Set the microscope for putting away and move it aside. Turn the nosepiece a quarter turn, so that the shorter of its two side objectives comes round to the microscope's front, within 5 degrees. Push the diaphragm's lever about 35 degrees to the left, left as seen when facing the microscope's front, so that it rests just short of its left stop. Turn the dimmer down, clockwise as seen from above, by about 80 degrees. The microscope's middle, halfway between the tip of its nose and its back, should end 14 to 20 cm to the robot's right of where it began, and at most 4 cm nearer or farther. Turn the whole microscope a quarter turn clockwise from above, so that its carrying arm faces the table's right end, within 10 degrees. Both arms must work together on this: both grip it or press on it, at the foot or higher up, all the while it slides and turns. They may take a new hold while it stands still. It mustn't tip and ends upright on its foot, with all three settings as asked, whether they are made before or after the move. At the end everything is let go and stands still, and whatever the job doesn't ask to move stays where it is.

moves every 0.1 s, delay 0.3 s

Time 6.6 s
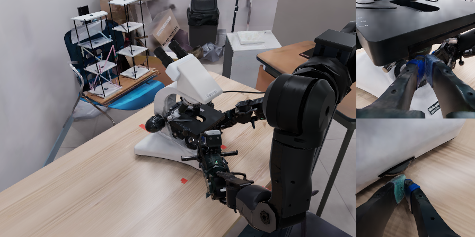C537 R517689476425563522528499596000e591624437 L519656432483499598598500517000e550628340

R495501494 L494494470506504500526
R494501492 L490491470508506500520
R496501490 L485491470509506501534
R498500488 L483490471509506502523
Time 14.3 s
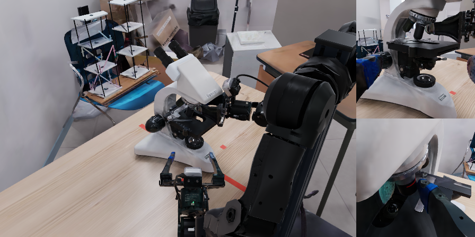C537 R514636446406507533533494594029e614621443 L509644401501464593600499498093e531619330

R497505485496494499500
R497504485497495499500
R497504486497495499500
R498503487497496499500
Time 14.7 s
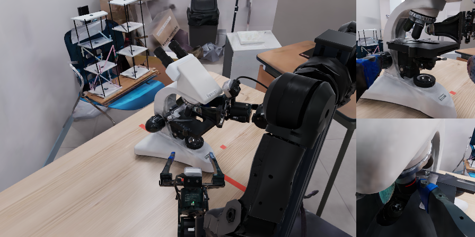C537 R514637445407508535535497594029e615623440 L509644401501464593600499498093e531619330

R498503487497496499500
R498503487497496499500
R498503487497496500500
R498503488497496500500
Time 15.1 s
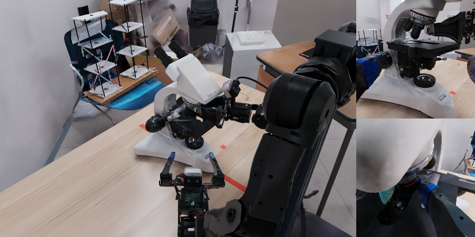C537 R514637445406508534534497594029e614623440 L509644401501464593600499498093e531619330

R498503488497496500500
R498503488497495499500
R498503488497495499500
R498502488497495499500
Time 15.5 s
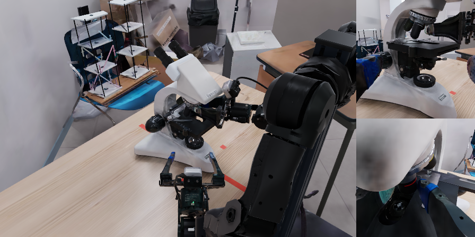C537 R514637445406508535534497594029e614623439 L509644401501464593600499498093e531619330

R498502488498496500500
R498502489498496500500
R498502489497496500500
R498503489497496499500
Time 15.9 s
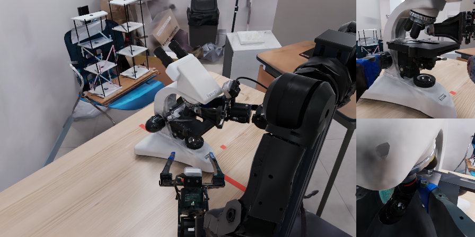C537 R514637444406509534534498594029e614623439 L509644401501464593600499498093e531619330

R498502489498496500500
R498502489498496500500
R498502489497496500500
R497502488495497500500
R495502487493498501500
R495501487494497501500
R496501487496496501500
R497501488497496500500e501503493
R498501488497496500500
R498501489497496500500
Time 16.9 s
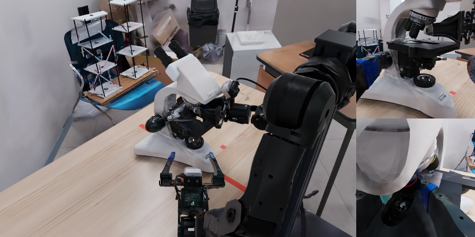C537 R513638444407509535535501594029e614623438 L509644401501464593600499498093e531619330

R498501489498496500500
R498501489498496500500
R498501490498496500500
R498501490498496500500
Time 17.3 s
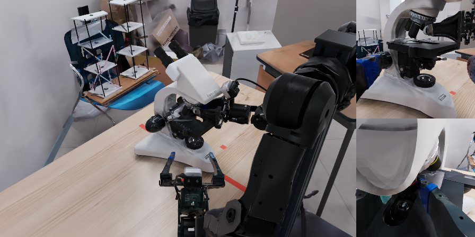C537 R513638444407509535535502594029e614624437 L509644401501464593600499498093e531619330

R498501490498496500500
R498501490498496500500
R498501490498496500500
R499501491498497500500
R499500493
R499500494
R500500495
R500500495
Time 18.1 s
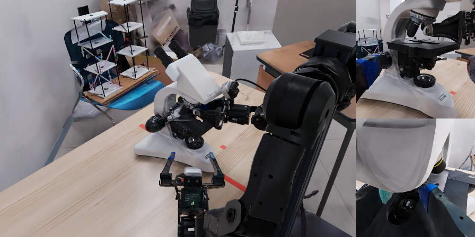C537 R513638442406510533533503594029e614624437 L509644401501464593600499498093e531619330

R500500496
R500500496
R500500495
R500500496
R500500496
R500500495
R500500495
R500500495
R499500495
R499499495498499501500
R499500495
R499500496e501502494
R499500497e501502494
R500500498
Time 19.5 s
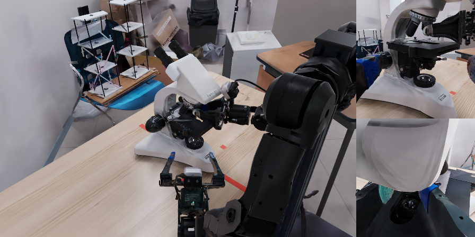C537 R513638442406510532533504594029e614624437 L509644401501464593600499498093e531619330

hold
hold
hold
hold
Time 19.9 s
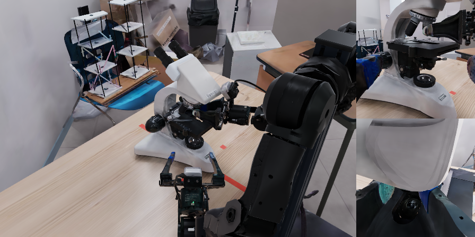C537 R512638441406510532532505595029e614625435 L509644401501464593600499498093e531619330

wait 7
R501500501501500499506 L498485501502498500500
R502501502503499499506 L496470502504496500500
R503500504504499499500 L497465501505496501500
R503501507504499499505 L499468500503497500500
R503500508504500499505e505499498 L498466501504496500500
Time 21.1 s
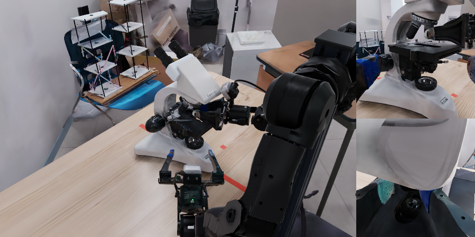C537 R512638440405510531531504595032e614625435 L508640402500462592600500500093e531618328

R503500509504500499500e505500497 L498467500504496500500
R504501510502502499500 L498468502503496500500
R502501510502503499500 L498467505503496500500
R502501510502503499500 L498468505504496500500
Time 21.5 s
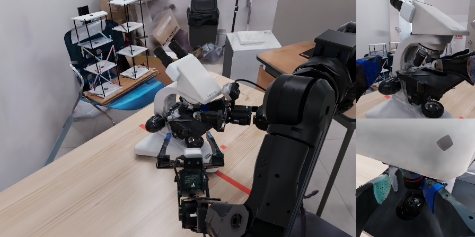C537 R513638439404509526526500596039e616624436 L506626403495456590600500506093e532613322

R510500508502503499500 L498468506503496500500
R518499506 L498466508503495500500
R520499505502502499500 L499467508503496501500
R521497511503499499500 L499468508503496501500
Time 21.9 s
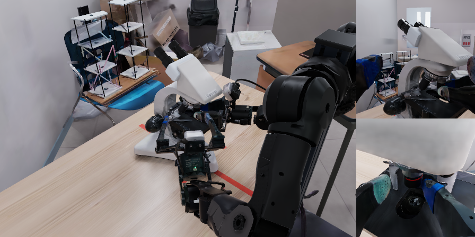C537 R513638439404510525526500597039e616624435 L505615405490452587599500512093e532610319

R523495517504497500500e524485507 L497466509503496500500e503502500
R522495520504498500500e523485507 L498467508504496500500e503504502
R523493526505497500500 L499480503503497500500
R525490532506493500500 L500493501
